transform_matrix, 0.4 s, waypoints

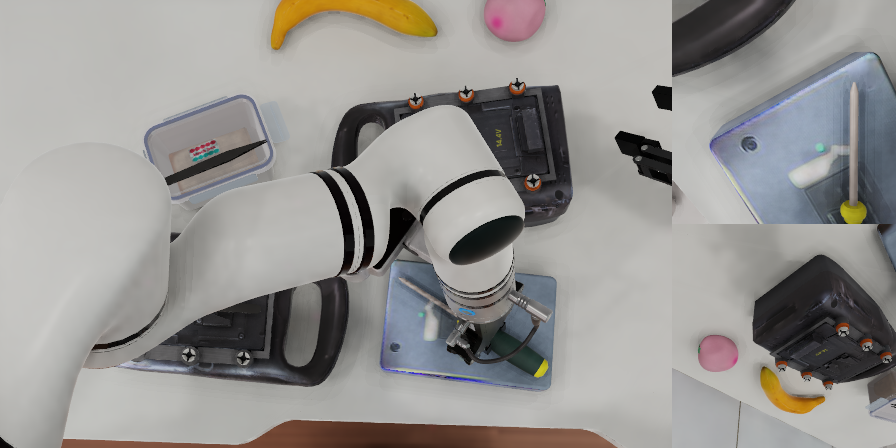R 366 -184 265, 48 60 -64, -78 63 1, 42. L 242 -86 47, -12 -17 -98, 82 -58 0, 20. Camera 139 9 800, 27 7 -96, 2 -100 -7
right matrix: -0.407 -0.775 0.483 0.366 -0.489 0.632 0.602 -0.184 -0.772 0.008 -0.636 0.265; gripper: 0.042
left matrix: 0.562 0.818 -0.123 0.242 0.800 -0.576 -0.169 -0.086 -0.209 -0.004 -0.978 0.047; gripper: 0.020

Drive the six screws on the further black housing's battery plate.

right matrix: -0.413 -0.775 0.478 0.365 -0.495 0.632 0.596 -0.184 -0.764 0.010 -0.645 0.265
left matrix: 0.561 0.819 -0.124 0.241 0.802 -0.574 -0.165 -0.086 -0.206 -0.007 -0.978 0.054; gripper: 0.000
